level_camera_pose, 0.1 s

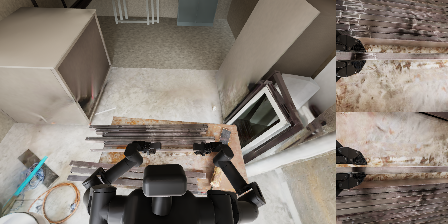R 241 1185 551, -34 90 27, -1 -29 96, 17. L -86 1186 546, 33 90 27, 1 29 -96, 17. Camera 1231, 1 79 62, 100 -2 0
R560796388466590527499471596017 L479796387533590527501529404017

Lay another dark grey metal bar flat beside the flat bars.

R558796387466590528499470595004 L477795386534589529501530405004
